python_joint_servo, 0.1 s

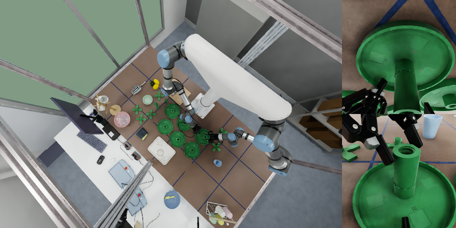R joints 14 -36 54 -15 103 0, 298 207 21, 1 74 -67, 100 -1 0, 0. L joints -8 -78 -112 -158 -69 145, 295 286 103, 46 -47 -75, 71 70 0, 61. Camera 554 -51 1503, -13 -12 -98, -67 74 0
right.servo_j([0.248, -0.628, 0.935, -0.267, 1.802, 0.005])
right.gripper.move(0.000)
left.servo_j([-0.137, -1.368, -1.960, -2.759, -1.206, 2.537])
left.gripper.move(0.061)

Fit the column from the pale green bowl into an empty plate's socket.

right.servo_j([0.267, -0.735, 1.179, -0.427, 1.812, 0.005])
right.gripper.move(0.040)
left.servo_j([-0.249, -1.415, -2.015, -2.775, -1.363, 2.284])
left.gripper.move(0.062)
